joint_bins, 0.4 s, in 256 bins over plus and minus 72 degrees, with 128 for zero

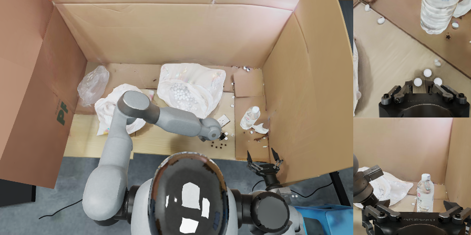R joints -149 68 60 135 33 15 -12, 256 -322 244, 95 15 -28, 15 -99 0, 102. L joints -5 -88 87 -83 -114 26 -38, 400 -200 16, 26 -34 -91, -79 -61 0, 24. Camera -22 17 1274, 37 2 -93, 4 -100 0

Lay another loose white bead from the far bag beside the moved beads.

128 128 128 128 128 128 128 255 128 128 128 128 128 128 128 64
